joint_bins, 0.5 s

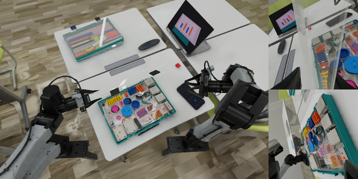R joints -36 97 65 -89 -60 -37, 253 -315 167, 29 85 -43, -10 -42 -90, 79. L joints -12 42 20 1 52 41, 206 129 198, 40 -89 -22, -87 -29 -40, 35. Camera -95 -18 830, 45 -3 -89, -5 -100 1

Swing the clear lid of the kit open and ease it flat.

127 129 128 127 128 126 206 158 186 174 92 142 106 77
